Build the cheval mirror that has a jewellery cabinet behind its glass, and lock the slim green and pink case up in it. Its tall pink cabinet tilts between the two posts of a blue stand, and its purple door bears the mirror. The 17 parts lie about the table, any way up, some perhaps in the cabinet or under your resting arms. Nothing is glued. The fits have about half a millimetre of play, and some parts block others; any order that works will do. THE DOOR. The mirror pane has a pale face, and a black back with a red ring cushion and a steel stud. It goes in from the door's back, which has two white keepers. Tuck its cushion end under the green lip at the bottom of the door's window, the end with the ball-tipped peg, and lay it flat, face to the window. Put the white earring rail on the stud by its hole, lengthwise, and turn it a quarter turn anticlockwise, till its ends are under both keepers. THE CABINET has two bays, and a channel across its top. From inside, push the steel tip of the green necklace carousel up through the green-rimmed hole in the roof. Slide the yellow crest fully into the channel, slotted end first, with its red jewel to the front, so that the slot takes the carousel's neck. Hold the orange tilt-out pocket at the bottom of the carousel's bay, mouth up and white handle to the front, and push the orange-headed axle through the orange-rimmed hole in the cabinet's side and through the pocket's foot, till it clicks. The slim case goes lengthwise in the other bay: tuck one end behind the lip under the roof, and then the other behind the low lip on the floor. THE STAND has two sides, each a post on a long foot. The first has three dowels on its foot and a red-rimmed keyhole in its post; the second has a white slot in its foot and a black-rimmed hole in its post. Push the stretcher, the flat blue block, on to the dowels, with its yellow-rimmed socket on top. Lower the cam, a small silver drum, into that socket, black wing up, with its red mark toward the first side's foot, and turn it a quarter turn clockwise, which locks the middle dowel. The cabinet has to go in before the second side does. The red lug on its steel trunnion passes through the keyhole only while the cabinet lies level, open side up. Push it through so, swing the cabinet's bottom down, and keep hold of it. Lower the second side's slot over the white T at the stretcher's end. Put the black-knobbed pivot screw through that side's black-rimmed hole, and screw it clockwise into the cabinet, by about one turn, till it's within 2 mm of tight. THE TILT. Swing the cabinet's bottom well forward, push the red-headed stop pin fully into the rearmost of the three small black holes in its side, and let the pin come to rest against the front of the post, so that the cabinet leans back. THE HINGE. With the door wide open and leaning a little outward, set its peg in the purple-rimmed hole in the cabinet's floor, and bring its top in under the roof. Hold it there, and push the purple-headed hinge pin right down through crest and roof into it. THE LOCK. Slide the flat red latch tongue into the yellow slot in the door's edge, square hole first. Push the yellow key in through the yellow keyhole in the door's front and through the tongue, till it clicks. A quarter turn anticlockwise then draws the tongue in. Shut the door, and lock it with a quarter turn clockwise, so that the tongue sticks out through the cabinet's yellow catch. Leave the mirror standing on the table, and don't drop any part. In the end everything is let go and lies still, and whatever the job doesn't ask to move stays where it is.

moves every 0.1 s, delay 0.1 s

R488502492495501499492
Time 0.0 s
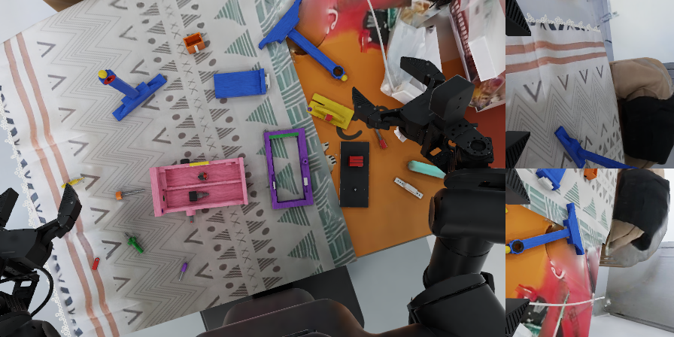C588 R559672302457558569585500553108e589660182 L393677248493559580600501508108e436660128

R475504483491502498492
R466499482491501498493
R467501482495499500489
R479498491498499501491
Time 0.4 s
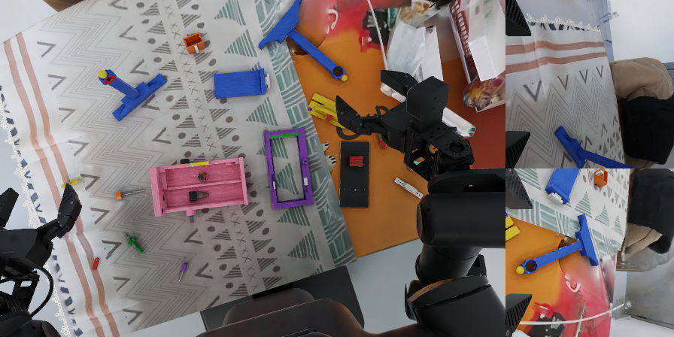C588 R549674295460567563586504550098e589662188 L393677248493559580600501508108e436660128

R493500496495501499494e538486519
R487501491491502497500e555480547
R483499484488504496500e564473557
R474494474484505496492e572462562
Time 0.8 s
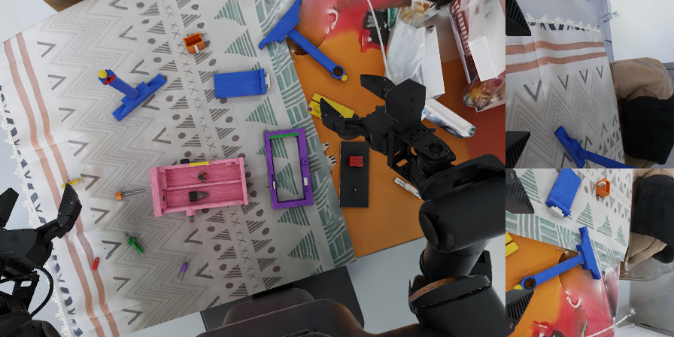C588 R543679294460569560586506551092e593660192 L393677248493559580600501508108e436660128

R468490466481505496492e574455568
R466493457477507496493e569452574
R470503448471510494489e556452578
R474513443466511492492e541456580
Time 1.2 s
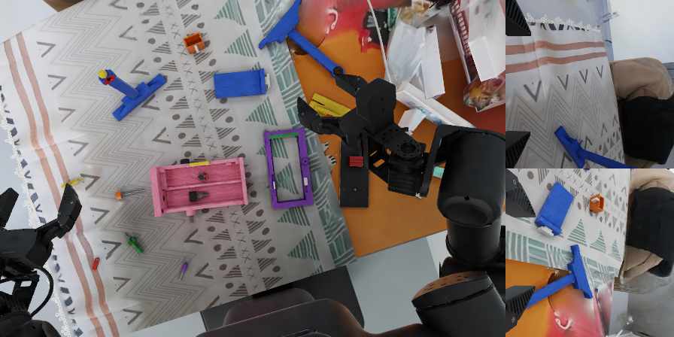C588 R528673292457569558585510552083e604654206 L393677248493559580600501508108e436660128

R479521443465510489494e525462578
R482526447467508487490e507472570
R479522458475504488491e490486556
R472510474486501494494
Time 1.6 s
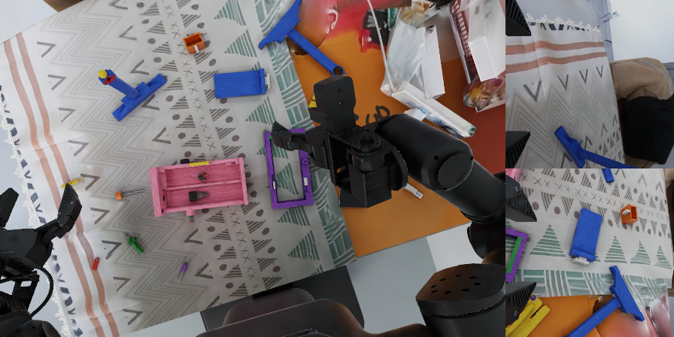C588 R518679274470590531591517537071e609645228 L393677248493559580600501508108e436660128

R468504480490501498490
R470504480490501497491
R472504481490501497493e483476545
R472504482490501497490
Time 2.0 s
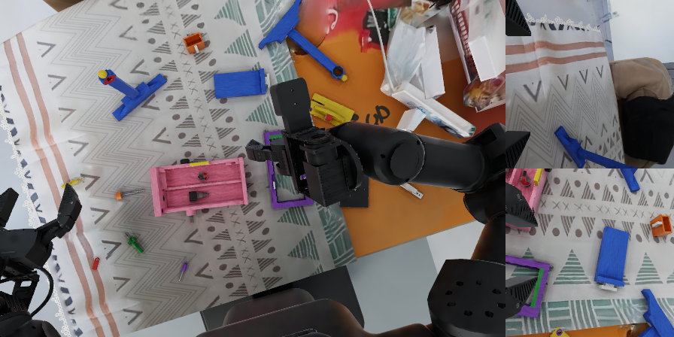C588 R505681265473595517593521531062e602639245 L393677248493559580600501508108e436660128

R471504482490501497492
R470503481490501498494
R470503482491501498490
R469504481490502498491e467494521
